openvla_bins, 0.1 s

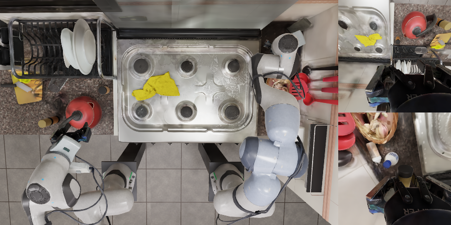R 541 -322 1249, 28 -19 94, -91 -37 20, 42. L -365 49 994, 1 -53 85, -100 5 5, 72. Camera 1372, 0 11 -99

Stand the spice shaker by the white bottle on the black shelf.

127 137 121 123 133 123 7 122 128 131 126 128 126 209
